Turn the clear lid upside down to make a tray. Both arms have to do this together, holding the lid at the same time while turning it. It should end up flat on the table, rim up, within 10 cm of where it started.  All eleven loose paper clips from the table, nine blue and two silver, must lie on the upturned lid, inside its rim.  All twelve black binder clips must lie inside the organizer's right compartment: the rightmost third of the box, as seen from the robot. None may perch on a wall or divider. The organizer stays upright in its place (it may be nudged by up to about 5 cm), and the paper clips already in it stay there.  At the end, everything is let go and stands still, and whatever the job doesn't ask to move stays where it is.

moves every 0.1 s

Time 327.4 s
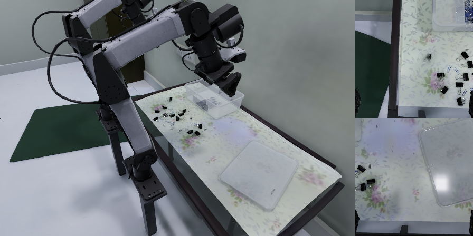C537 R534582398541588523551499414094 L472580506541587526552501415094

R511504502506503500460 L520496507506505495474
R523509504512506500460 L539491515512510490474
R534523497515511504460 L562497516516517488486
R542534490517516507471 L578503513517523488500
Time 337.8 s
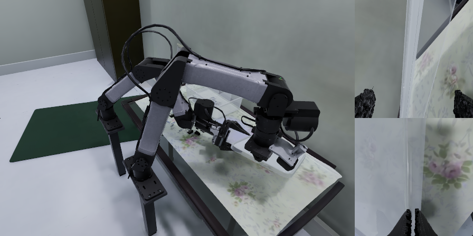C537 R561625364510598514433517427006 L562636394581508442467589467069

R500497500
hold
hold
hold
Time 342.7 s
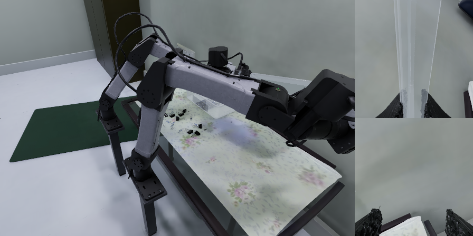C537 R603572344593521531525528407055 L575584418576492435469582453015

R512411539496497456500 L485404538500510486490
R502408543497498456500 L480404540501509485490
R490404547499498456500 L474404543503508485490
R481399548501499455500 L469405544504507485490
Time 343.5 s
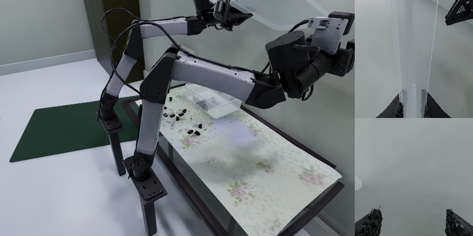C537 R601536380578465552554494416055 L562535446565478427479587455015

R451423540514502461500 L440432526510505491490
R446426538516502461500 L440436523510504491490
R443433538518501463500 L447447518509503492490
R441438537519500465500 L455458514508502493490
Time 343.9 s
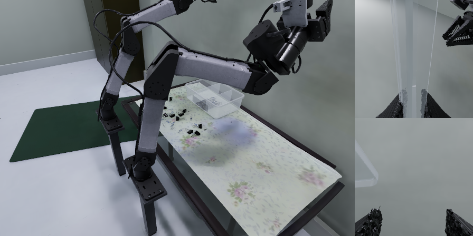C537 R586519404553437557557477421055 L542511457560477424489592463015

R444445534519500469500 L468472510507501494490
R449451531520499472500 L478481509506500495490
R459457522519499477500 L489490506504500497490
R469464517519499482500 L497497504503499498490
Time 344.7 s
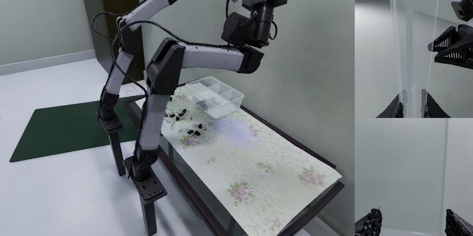C537 R562503427516418554554461425055 L533503458558478421493595468015

R512491486513502504500 L509506506
R513492485513502505500 L508505505
R514493486513502505500 L508505505
R514493486513502505500 L507505503
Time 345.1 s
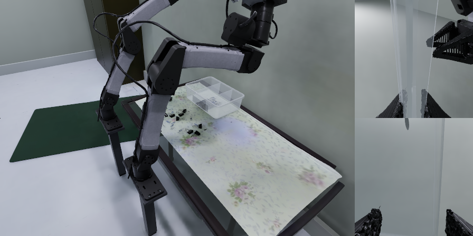C537 R562503427515416553553462424055 L534504459558479422494595469015

R513494487512502505500 L504503502
R510495488510502505500
R506495490508501504500
R504495491506501503500
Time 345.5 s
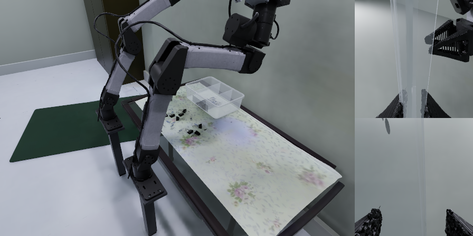C537 R564502425519414547553469421055 L535505459559479422493595469015

R503497494504500502500
R502498497
hold
hold
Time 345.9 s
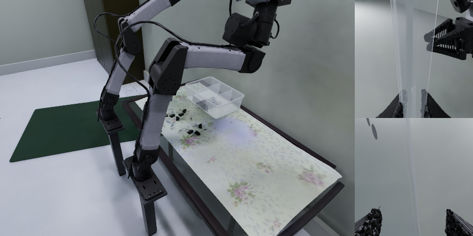C537 R565501423520412544553472420055 L535505459559479422493595469015

R501501501
R501501501 L499498500
R501501501 L498497500
R501501501 L498497500
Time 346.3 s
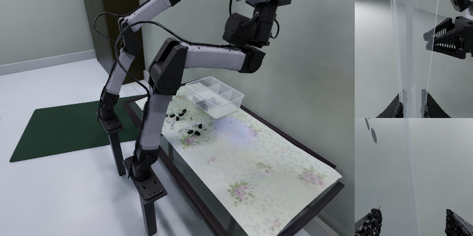C537 R565501423520412544553472420055 L535505459559479422493595469015

R501501501 L498497500
R501501501 L498498499
R501501501 L498498499
R501501501 L499498499
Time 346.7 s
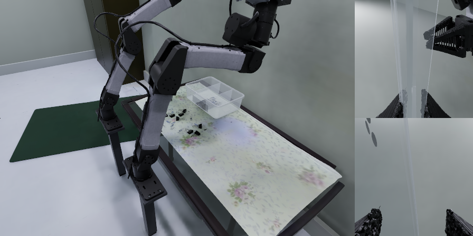C537 R565501423520412544553472420055 L536506460559479422493595469015

R501501501 L497496498
R501501501 L497496498
R501501501 L497497498
R501501501 L497497498
R501495504501501497500 L498498499
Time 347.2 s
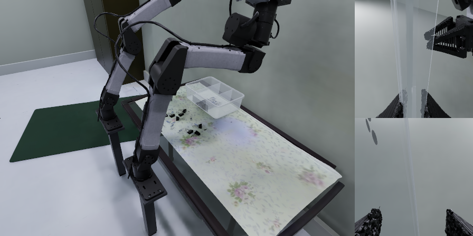C537 R565501423519412544553472420055 L536505460559479422494595469015

R501488506502501493500 L498498499
R501483509503501490500 L498498499
R501482511504501489500
R499483510504501489500
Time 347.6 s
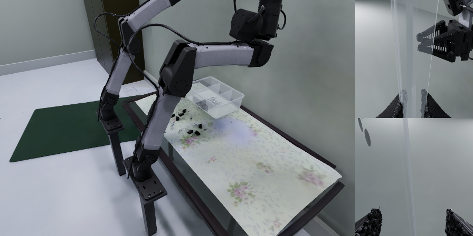C537 R565495425509409540551469420055 L535505459559478422494595469015

R498485509504501490500
R499491506503501494500
R500496504
R500499503 L500503499
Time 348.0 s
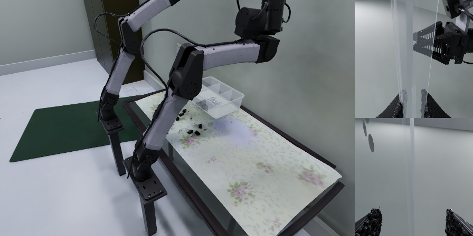C537 R565492426502408538549468419055 L535504460560478423495595469015

R500499503 L500503499
R500499503 L500503499
R500499502 L500503499
L499503499
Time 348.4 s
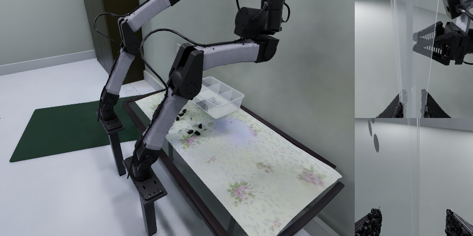C537 R565492427502408538548467419055 L535504460560477423495595468015

L499503498
L499503498
L500503498
L500503498
L499503498
L499503499
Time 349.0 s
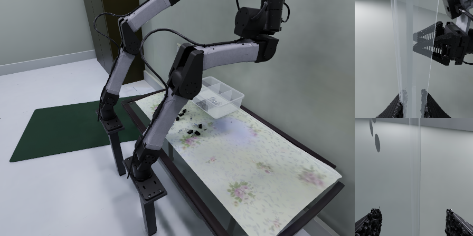C537 R565492427502408538548467418055 L535504460560477423495595468015

L500503499
L500502499
R501499498 L501503499
L500502500
R500499498 L500502500
L500502499
L500502499
L500502499
L500502500
L500502499
L500502499
L500502499
R500499499500501501460 L500502500
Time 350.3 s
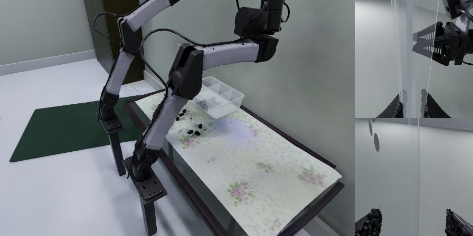C537 R565492427503407538548468418046 L535504460560478423495595468015

R500499499500501501460
R499499499500500500463
R495497499500500498483 L502500501
R493496499 L503500501
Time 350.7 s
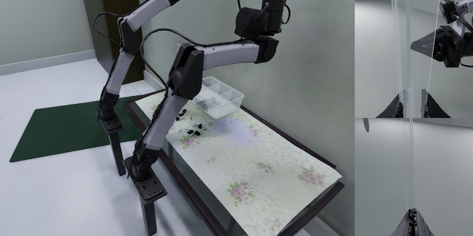C537 R567493427505407537548470417002 L534504460559479422494595470015

R493497500 L503499502
R493497500 L503499502
R493497500 L503499502
R493497500 L503499502
R493497500 L503499502
R493497500 L502499502
R493497500 L502500502
R494497500 L502500502
R494497500 L503500502
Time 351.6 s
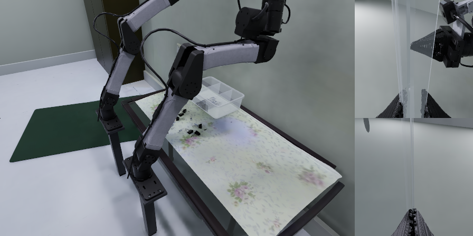C537 R566493427505407537547470417002 L534504460559479422494595470015

R494497500 L503500502
R495498500 L503501502
R497500501 L504502503
R497500501 L505503503
R498500501 L505503502
R498500500 L505503502
R498500500 L505503503
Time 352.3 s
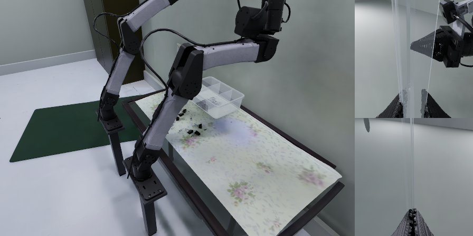C537 R566492427504407537547469417002 L534504459559479422495595470015

R498500500 L504502503
R498500500 L504502502
R498500500 L504502502
R497500500 L504502502
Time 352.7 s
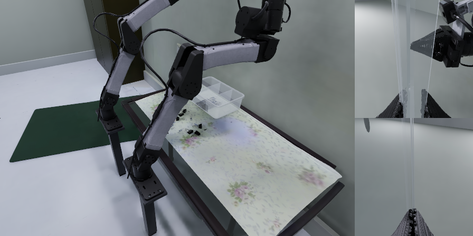C537 R566492427504407538547469417002 L534504459558479422495595470015

R498500500 L504502502
R509505507494499506499 L509502504493500506490
R520510513488499511498 L514503505488500511490
R533518515482500518498 L521507505482501517490
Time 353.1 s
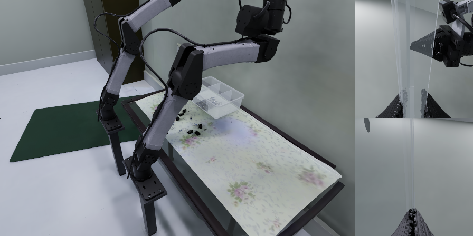C537 R569493429508410543549466419002 L536505461560478423490593466015

R541524514478502523498 L526509502478503520490
R546532507475505528499 L531516496474505525490
R549539500474507532499 L536522492472507528490
R550552496473509535499 L539531490472508532490
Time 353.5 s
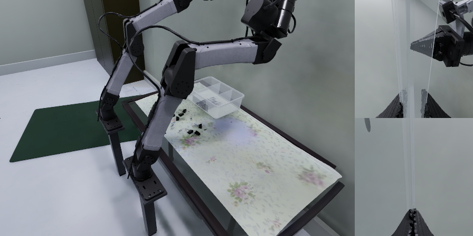C537 R579500430527425560555461426002 L545511461563476426470580449015

R550560494474510537499 L540537490473509533490
R549573494476509539499 L539545492474508535490
R548582494477509540499 L538550493476508536490
R541590490478509541499 L535555490477508537490
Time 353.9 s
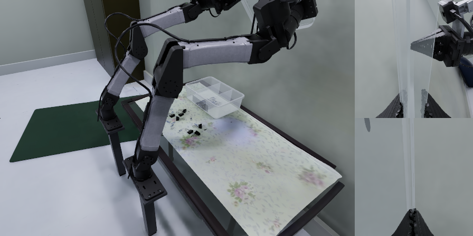C537 R592517428553456572563463432002 L557523459565479427443550435015

R534593484479510542499 L531558487478509537490
R524595478480511541499 L525560483479510537490
R516594474481512540499 L521559480480511537490
R507593470482513540499 L516559478482511536490
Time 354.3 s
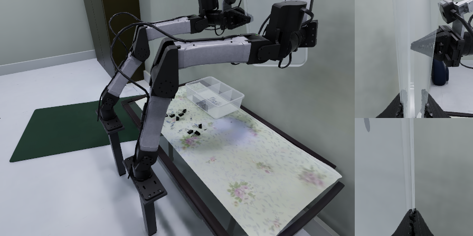C537 R600542424568495573570474433002 L566542457566488426426510433015

R501592468482513540499 L513559477482512536490
R492590465482514539499 L508560475482512536490
R486587463482514539499 L504560473483513536490
R479582461482514538499 L499557471483513536490
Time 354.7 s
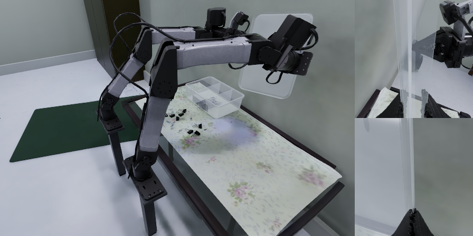C537 R598572415569539561569491428002 L570565453560500420425465444015

R475578459482513537499 L496555470484513535490
R469574458482513537499 L493554468484513535490
R466571457483512537499 L491553467484513535490
R462570458483511538499 L488554466483513536490
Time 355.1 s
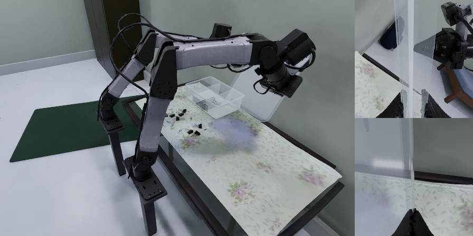C537 R588591403556571543559502420002 L568583446550506413439431460015

R460570458483510539499 L486555465483513538490
R459567461484509539499 L484554465484513538490
R460561462486508538499 L483551465484513537490
R463552466488507535499 L482544467486512534490
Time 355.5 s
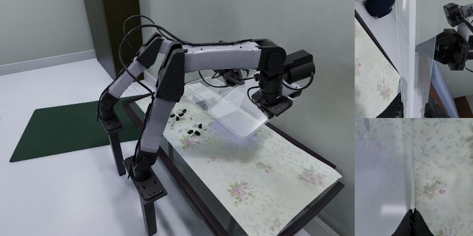C537 R575608392529593525548508413002 L564601437538509408467408477015

R466545470490507532499 L481538469487511531490
R472536475492506527499 L483530473489510526490
R476530479494505523499 L484524475490509522490
R484524485497504517499 L487517479492508516490
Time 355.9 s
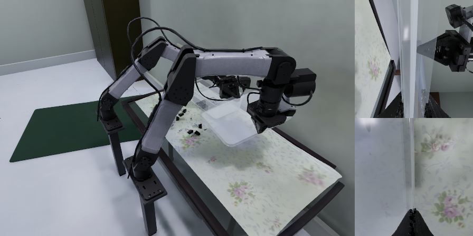C537 R567617384506599514540510409002 L560612431530509405491401488015

R490521488499503514499 L489512481494507513490
R496516493500502509499 L492506486496506508490
R499514496502501507499 L494502489497506506490
R500512498502500505499 L494501490497505504490
